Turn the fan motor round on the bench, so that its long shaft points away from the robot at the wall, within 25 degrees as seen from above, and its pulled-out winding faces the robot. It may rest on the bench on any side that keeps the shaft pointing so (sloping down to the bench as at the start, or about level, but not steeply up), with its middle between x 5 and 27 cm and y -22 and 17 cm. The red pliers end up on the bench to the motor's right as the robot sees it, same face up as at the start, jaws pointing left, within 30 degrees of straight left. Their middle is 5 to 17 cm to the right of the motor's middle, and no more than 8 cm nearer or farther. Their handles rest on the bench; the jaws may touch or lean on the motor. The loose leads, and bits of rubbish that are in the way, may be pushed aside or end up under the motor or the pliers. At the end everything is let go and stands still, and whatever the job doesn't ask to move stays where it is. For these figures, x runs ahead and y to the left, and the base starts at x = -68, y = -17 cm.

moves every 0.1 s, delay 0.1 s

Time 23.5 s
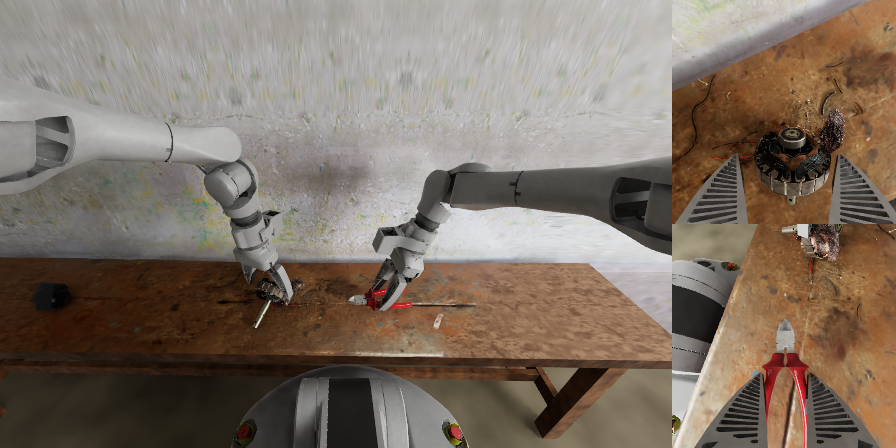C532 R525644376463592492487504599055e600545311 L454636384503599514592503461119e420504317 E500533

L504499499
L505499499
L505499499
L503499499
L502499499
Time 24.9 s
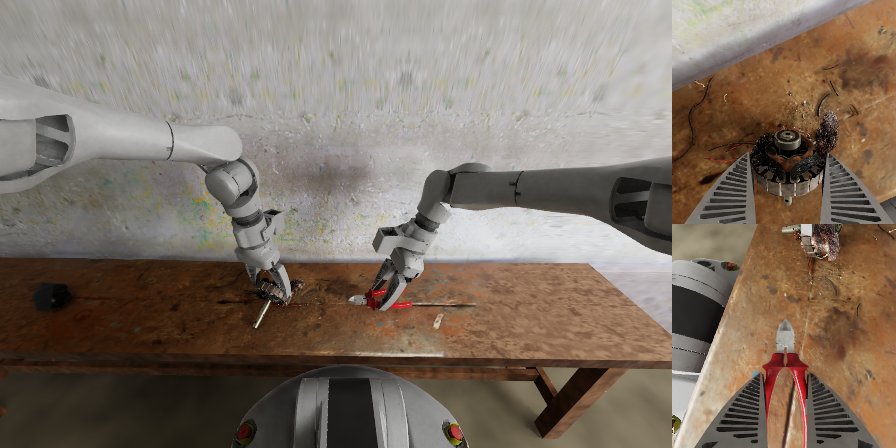C532 R525644376463592492487504599055e600545311 L455635384504599514592502461093e420504317 E500533

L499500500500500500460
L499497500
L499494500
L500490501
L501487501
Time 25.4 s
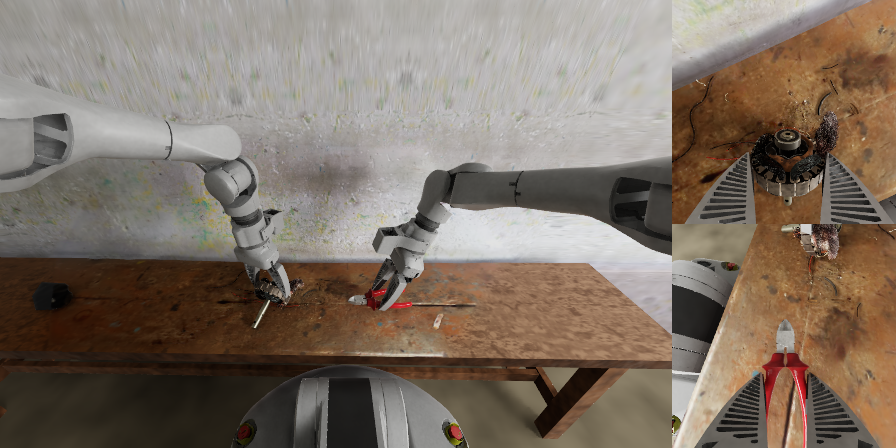C532 R525644376463592492487504599055e600545311 L455635384503599514592502461093e420504317 E500533

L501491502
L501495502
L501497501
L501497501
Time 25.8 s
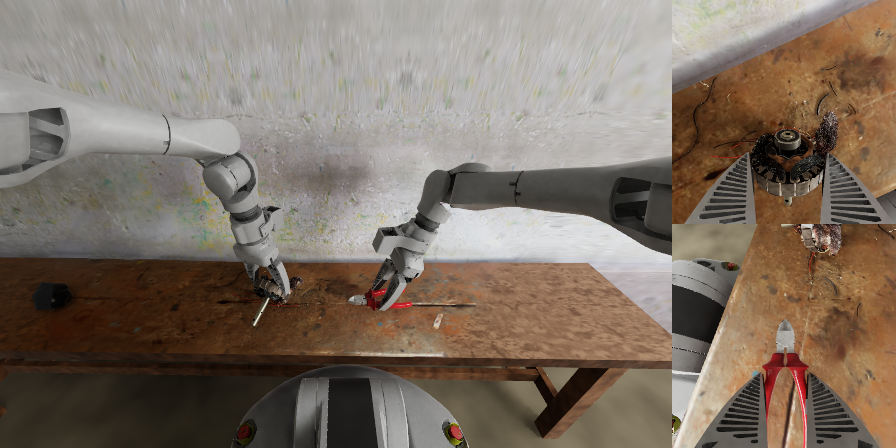C532 R525644376463592492487504599055e600545311 L455633383503599514592502461093e420502316 E500533

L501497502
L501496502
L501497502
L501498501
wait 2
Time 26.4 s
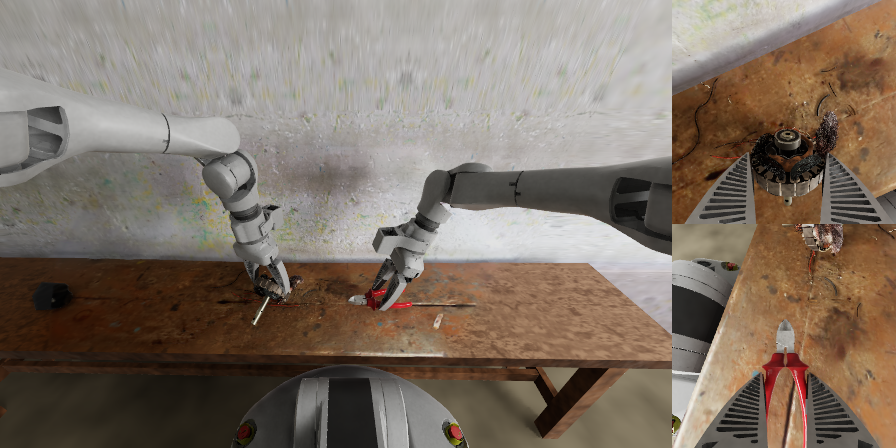C532 R525644376463592492487504599055e600545312 L455632384504599514592502461093e420502316 E500533

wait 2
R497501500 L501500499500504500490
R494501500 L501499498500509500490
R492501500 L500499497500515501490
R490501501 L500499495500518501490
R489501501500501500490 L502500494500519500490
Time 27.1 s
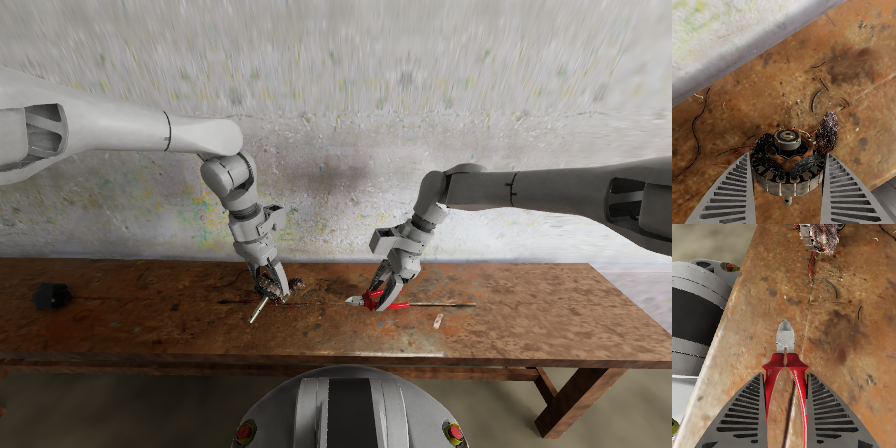C532 R522645376463592492486503599055e599545312 L455631383505599514584503447093e420501316 E500533

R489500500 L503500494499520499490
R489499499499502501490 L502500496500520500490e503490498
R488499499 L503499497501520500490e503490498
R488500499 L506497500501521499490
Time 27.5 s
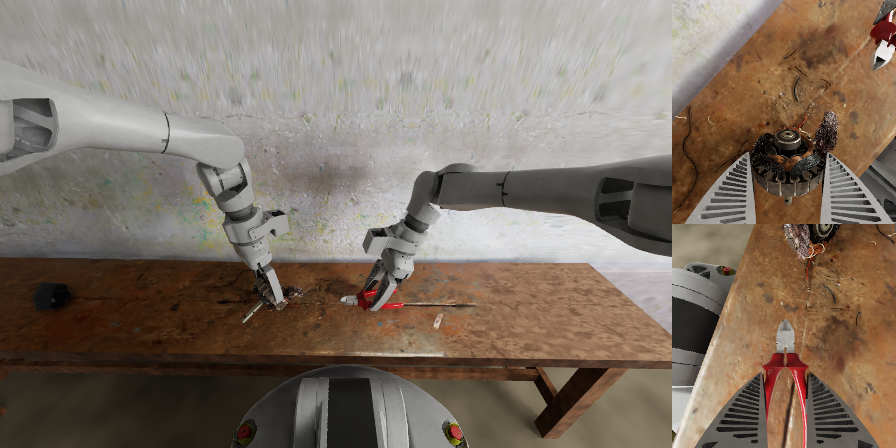C532 R518645377463592492488504599055e596546313 L455632380508599511566503425093e419499315 E500533

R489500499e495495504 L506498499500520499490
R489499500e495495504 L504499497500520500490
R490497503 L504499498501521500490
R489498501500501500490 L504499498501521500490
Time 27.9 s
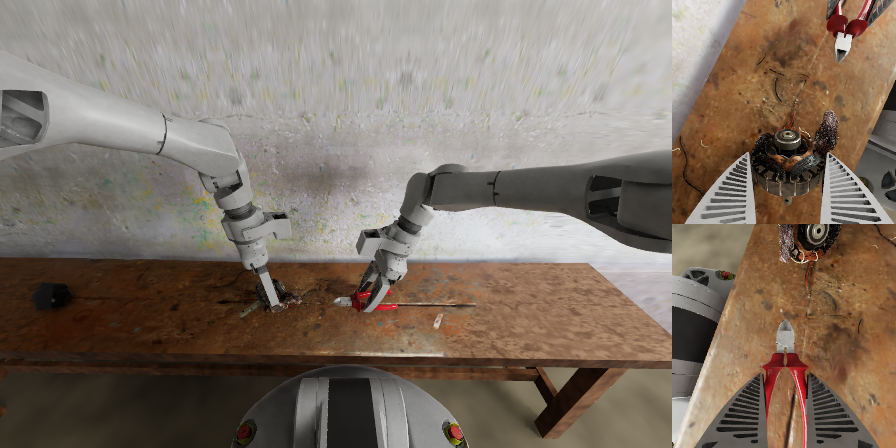C532 R514646376463592492488504599055e594545315 L456632379511599508542503409093e420497314 E500533

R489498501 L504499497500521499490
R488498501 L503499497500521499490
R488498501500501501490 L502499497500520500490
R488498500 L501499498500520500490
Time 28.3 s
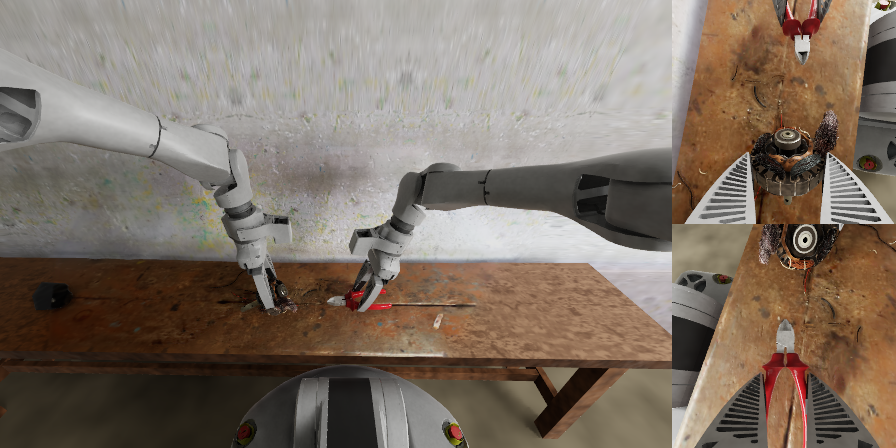C532 R510645377463592492489504599055e592545316 L457631378514599505514503401093e420496314 E500533

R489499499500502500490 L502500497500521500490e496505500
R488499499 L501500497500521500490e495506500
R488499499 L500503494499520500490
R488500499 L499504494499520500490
